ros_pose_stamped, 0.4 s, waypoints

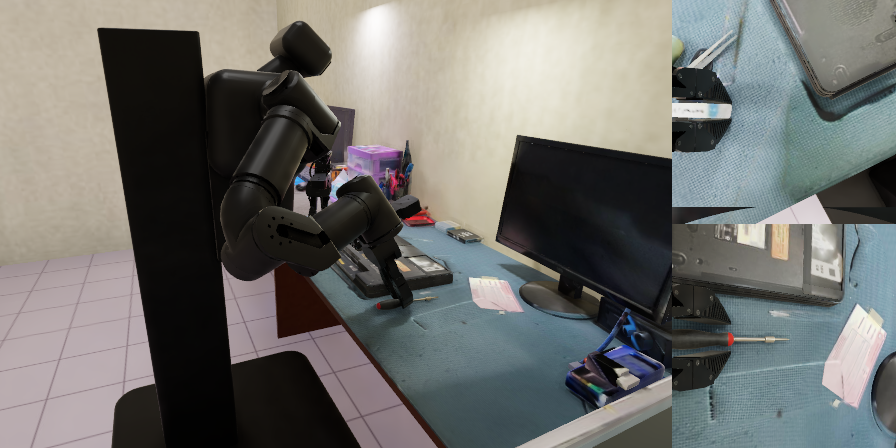R 229 -254 22, 42 0 -91, 0 -100 0, 32. L 227 299 14, 0 0 -100, -88 47 0, 18. Camera -247 -1026 500, 36 88 -32, 93 -38 0
right_pose: {position: {x: 0.2285, y: -0.2537, z: 0.0215}, orientation: {x: -0.976, y: -0.001, z: -0.216, w: 0.000}}
right_gripper: {position: 0.0325}
left_pose: {position: {x: 0.2271, y: 0.2994, z: 0.0137}, orientation: {x: 0.513, y: -0.858, z: 0.001, w: 0.001}}
left_gripper: {position: 0.0176}

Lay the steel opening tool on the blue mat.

right_pose: {position: {x: 0.2486, y: -0.2226, z: 0.0993}, orientation: {x: -0.969, y: 0.042, z: -0.201, w: 0.141}}
right_gripper: {position: 0.0332}
left_pose: {position: {x: 0.2439, y: 0.2382, z: 0.0907}, orientation: {x: 0.438, y: -0.883, z: 0.167, w: 0.019}}
left_gripper: {position: 0.0000}
